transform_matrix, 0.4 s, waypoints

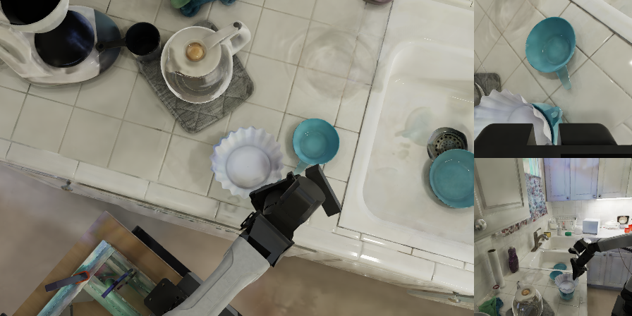R 296 58 95, 51 27 -81, -25 -86 -45, 1. Camera 148 -1 1252, 14 12 -98, 66 -75 0
matrix: 0.820 -0.252 0.514 0.296 -0.435 -0.859 0.272 0.058 0.373 -0.446 -0.814 0.095; gripper: 0.001

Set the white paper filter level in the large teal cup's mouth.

matrix: 0.820 -0.252 0.514 0.295 -0.435 -0.859 0.272 0.056 0.373 -0.446 -0.814 0.097; gripper: 0.046
